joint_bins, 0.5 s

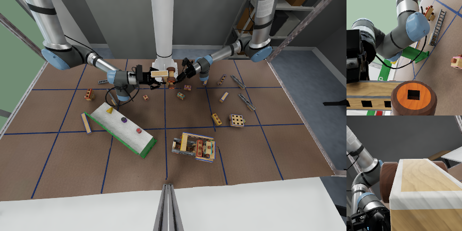R joints 31 -59 82 17 120 43, 353 -2 280, -9 98 -17, 91 1 -42, 46. L joints -9 -105 -95 -188 -69 -302, 312 66 203, 46 -86 -24, -42 3 -91, 31. Camera 857 1 809, -41 7 -91, 6 100 5

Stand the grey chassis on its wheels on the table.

127 129 128 127 127 127 135 128 128 128 128 128 128 1
